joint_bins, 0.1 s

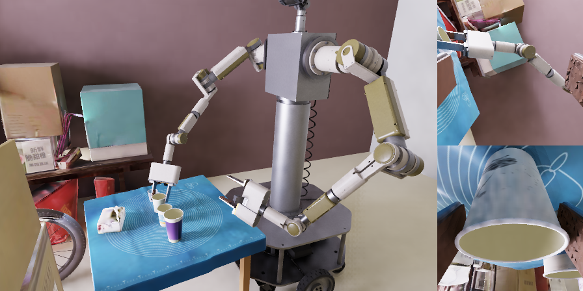R joints -36 88 -34 -98 -30 -24, 644 -91 67, 32 42 -85, -80 61 -1, 66. L joints 66 47 -68 -34 -65 -77, 414 209 235, 48 -86 16, -37 -3 93, 84. Camera 787 1149 783, -32 -88 -34, -94 34 0

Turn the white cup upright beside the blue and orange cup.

128 127 126 127 128 129 254 128 128 128 128 128 128 255
